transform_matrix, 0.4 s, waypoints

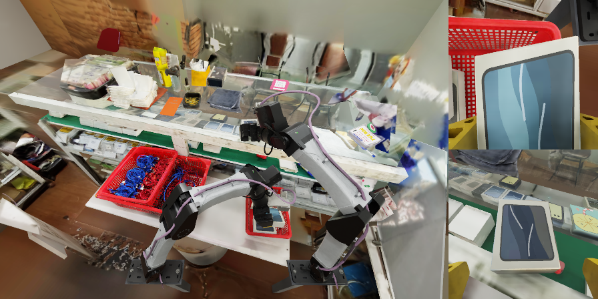R 415 -81 381, 82 14 -56, 16 -99 -1, 93. L 175 -126 137, -22 -39 -89, -97 9 21, 67. Camera -111 41 858, 66 1 -75, 0 -100 0
right matrix: 0.556 0.161 0.816 0.415 0.084 -0.987 0.137 -0.081 0.827 -0.008 -0.562 0.381; gripper: 0.093
left matrix: 0.003 -0.974 -0.224 0.175 -0.916 0.087 -0.390 -0.126 0.400 0.207 -0.893 0.137; gripper: 0.067

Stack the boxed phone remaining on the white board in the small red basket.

right matrix: 0.544 0.169 0.822 0.432 0.086 -0.986 0.145 -0.076 0.835 -0.008 -0.551 0.362; gripper: 0.094
left matrix: 0.003 -0.975 -0.224 0.177 -0.912 0.089 -0.400 -0.129 0.410 0.206 -0.888 0.108; gripper: 0.052
